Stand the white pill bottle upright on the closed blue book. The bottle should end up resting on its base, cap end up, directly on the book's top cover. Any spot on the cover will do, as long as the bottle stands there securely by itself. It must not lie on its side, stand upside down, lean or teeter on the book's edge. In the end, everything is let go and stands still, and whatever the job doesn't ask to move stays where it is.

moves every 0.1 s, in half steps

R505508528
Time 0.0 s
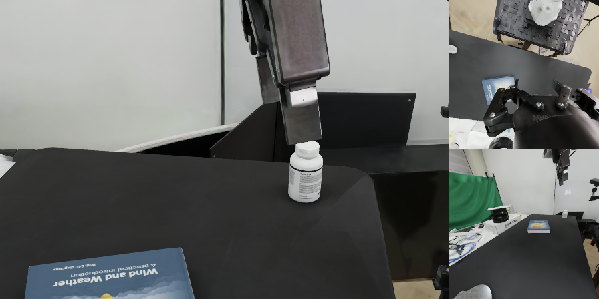C527 R509548337518598491510489401085e611452319

R509516557503500503500
R515524584
R519530603504500506500
R522532607504498506500
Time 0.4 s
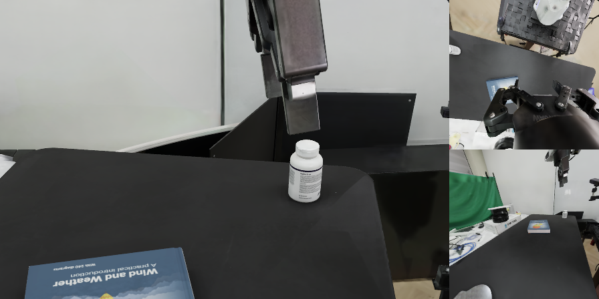C527 R511550347516598490509489401085e611452319

R519526585
R518526583505498502500
R517526584505498502500
R517530593505496502500
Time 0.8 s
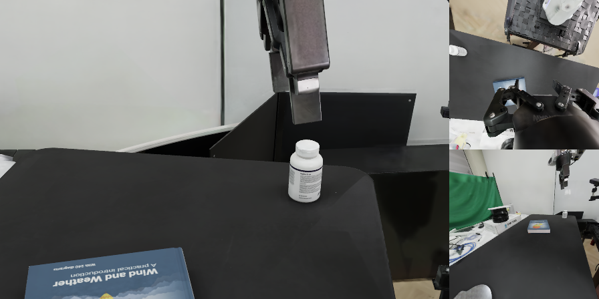C527 R513554359514599491509490401085e609451321

R517526580505496502500
R517528584505496502500
R518530587505498502500
R518532596505498504500
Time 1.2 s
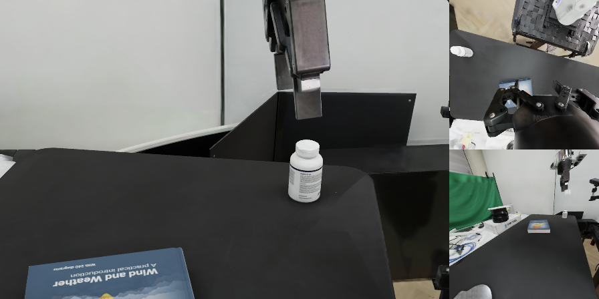C527 R515558370512599492509491401085e607451322

R518526583
R517528584505496502500
R515528588506496501500
R515528597506496501500
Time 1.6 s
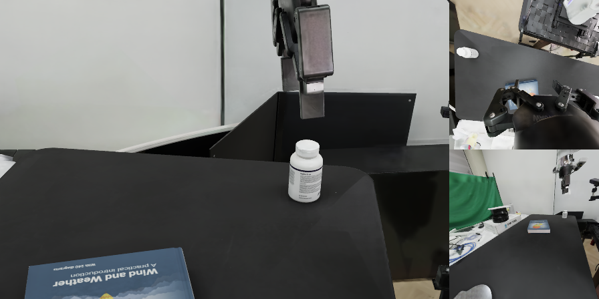C527 R518562381510599492509491401085e603451324

R512522585504498500500
R512524589504498500500
R511526593506498501500
R512530600505496502500
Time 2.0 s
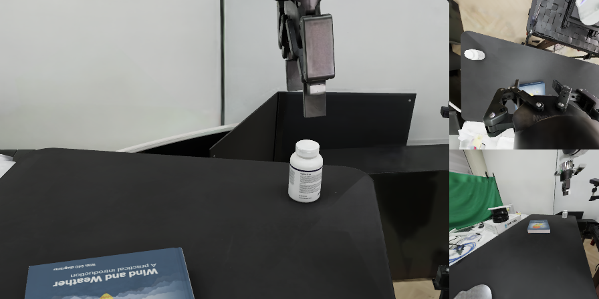C527 R520566391509599493509492401085e599451327

R510524586
R510526586
R507528587503498503500
R506534593
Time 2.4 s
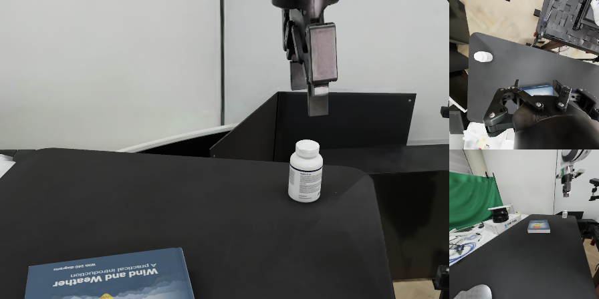C527 R523571404509600496511495401085e592452331

R504528579
R505532581
R503534585500500504500
R504538592
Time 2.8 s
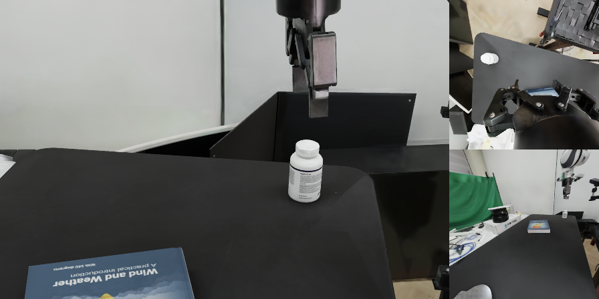C527 R524576415507600496511495401085e585454335

R505532581
R506534584503500503500
R503536585
R504540592502500505500
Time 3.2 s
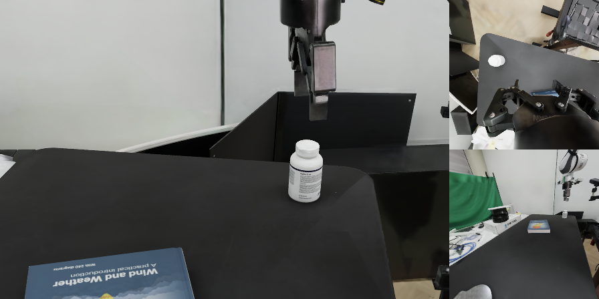C527 R526581424506600497510496401085e579457339

R504534579
R507538582502500505500
R506542584
R505546590502500505500
